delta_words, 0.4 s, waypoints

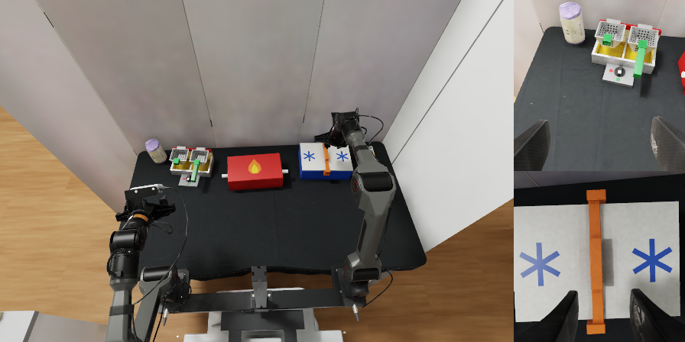R 282 863 691, 3 95 30, 100 -2 -4, 34. L -346 756 391, -12 61 78, 99 -1 16, 72. Camera 1042, -2 83 55, 100 3 0

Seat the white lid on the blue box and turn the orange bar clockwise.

R left 4 up 18 away 2 tipaway 3 L right 0 tipnear 1 open 1
